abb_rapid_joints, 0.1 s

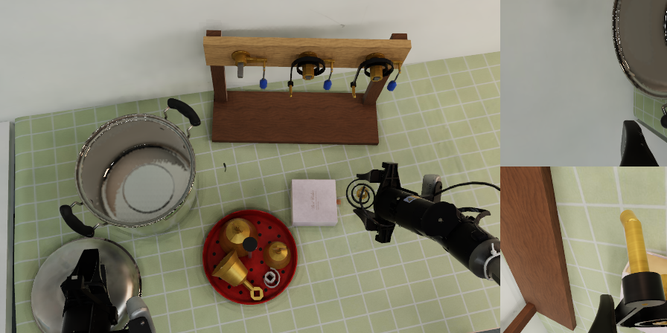R joints 14 86 -36 57 12 57, 325 -181 89, 52 32 -79, -85 19 -49, 61. L joints -13 31 -31 23 28 70, 233 280 274, 92 -4 -40, -39 7 -92, 32. Camera 95 74 987, 33 -5 -94, -15 -99 0
T_ROB_R: MoveAbsJ [14.0,85.9,-36.2,56.6,12.4,56.9], vmax, fine, tool0;
T_ROB_R: g_MoveTo 60.9;
T_ROB_L: MoveAbsJ [-12.6,31.2,-30.9,22.7,28.0,69.9], vmax, fine, tool0;
T_ROB_L: g_MoveTo 32.5;

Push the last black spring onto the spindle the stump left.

T_ROB_R: MoveAbsJ [18.9,81.4,-33.2,55.1,3.9,50.2], vmax, fine, tool0;
T_ROB_R: g_MoveTo 20.2;
T_ROB_L: MoveAbsJ [-17.0,28.7,-26.3,27.6,18.5,71.8], vmax, fine, tool0;
T_ROB_L: g_MoveTo 32.9;
